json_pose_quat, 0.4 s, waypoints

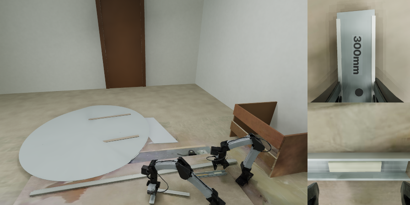R 174 -95 113, 0 1 -100, -49 -87 -1, 87. L 356 516 69, -28 24 -93, 74 68 -4, 34. Camera -350 1040 1242, 73 -55 -40, -60 -80 0
{"right": {"position": [0.174, -0.095, 0.113], "rotation": [0.005, -0.967, 0.253, 0.003], "gripper": 0.087}, "left": {"position": [0.356, 0.516, 0.069], "rotation": [0.178, -0.398, -0.898, -0.054], "gripper": 0.034}}

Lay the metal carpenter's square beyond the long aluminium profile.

{"right": {"position": [0.158, -0.194, 0.162], "rotation": [0.030, -0.984, 0.165, -0.054]}, "left": {"position": [0.363, 0.470, 0.135], "rotation": [0.154, -0.480, -0.859, -0.090], "gripper": 0.025}}
